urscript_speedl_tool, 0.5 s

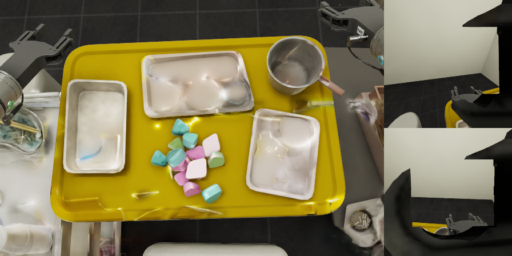R 230 520 356, -13 58 81, 99 2 15, 62. L -278 531 326, 26 44 86, 97 -6 -25, 49. Camera 700, -6 96 27, 100 6 0

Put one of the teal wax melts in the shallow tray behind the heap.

speedl(in_tool([0.000, 0.000, 0.000, 0.00, 0.00, 0.00]), a=5) # right
rq_move(0) # right
speedl(in_tool([-0.059, 0.114, -0.051, 0.04, -0.53, -0.10]), a=5) # left
rq_move(59) # left
